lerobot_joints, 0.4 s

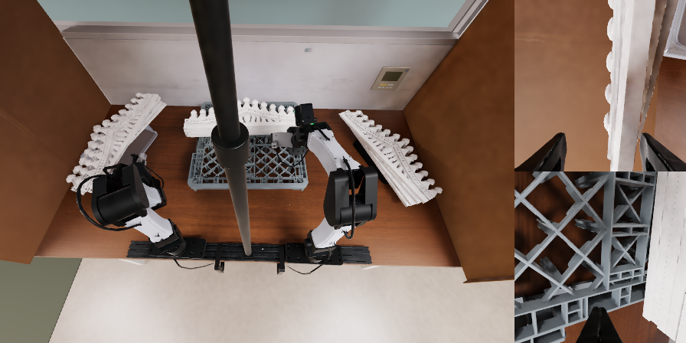R joints 11 93 72 -39 -4 -84, 397 -160 165, 48 16 -86, 86 8 50, 0. L joints 30 90 12 74 -44 84, 228 511 165, 29 96 -7, 4 -9 -100, 47. Camera -145 -47 863, 50 2 -86, 5 -100 0
{"right_j1.pos": 11.0, "right_j2.pos": 93.1, "right_j3.pos": 71.8, "right_j4.pos": -38.5, "right_j5.pos": -3.8, "right_j6.pos": -84.0, "right_grip.pos": 0, "left_j1.pos": 30.4, "left_j2.pos": 90.4, "left_j3.pos": 12.3, "left_j4.pos": 73.5, "left_j5.pos": -43.5, "left_j6.pos": 83.6, "left_grip.pos": 50}

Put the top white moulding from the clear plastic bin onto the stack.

{"right_j1.pos": 11.0, "right_j2.pos": 93.1, "right_j3.pos": 71.8, "right_j4.pos": -38.5, "right_j5.pos": -3.8, "right_j6.pos": -84.0, "right_grip.pos": 0, "left_j1.pos": 37.7, "left_j2.pos": 104.2, "left_j3.pos": 14.6, "left_j4.pos": 87.3, "left_j5.pos": -33.9, "left_j6.pos": 89.5, "left_grip.pos": 49}
